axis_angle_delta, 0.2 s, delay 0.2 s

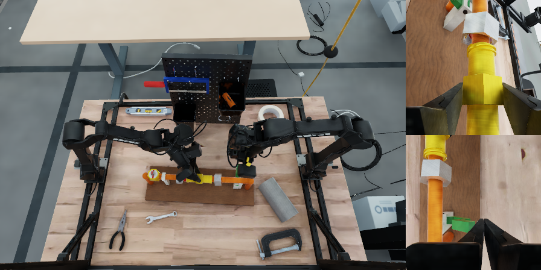R 13 -142 173, 3 34 -94, 100 -7 1, 0. L -44 11 117, -56 -62 -56, -73 5 68, 37. Camera -314 -31 1029, 45 2 -89, 0 -100 -3

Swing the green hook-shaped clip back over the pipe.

right position: 1.4 -0.8 -2.0; rotation: -1.00 0.06 -0.01 5.4
left position: -0.1 0.1 -0.3; rotation: 0.08 1.00 -0.04 17.7; gripper: 1.9
